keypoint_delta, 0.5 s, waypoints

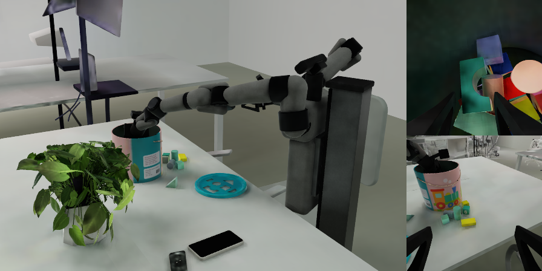R 173 591 2040, -99 15 -4, -4 1 100, 88. L -301 720 1860, -40 81 43, 91 29 29, 39. Camera 845, 0 34 94, 100 0 0

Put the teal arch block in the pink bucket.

R500500500500500495500501504 L497469493501500501494497497
